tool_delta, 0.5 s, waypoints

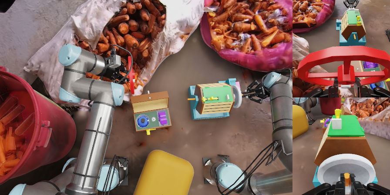R 545 1099 285, -81 59 -7, -8 2 100, 11. L -79 890 319, 58 81 4, 8 -1 -100, 33. Camera 1256, 1 97 24, 100 -1 0

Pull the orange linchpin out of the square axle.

R530500471500500500489 L500500500500500500467
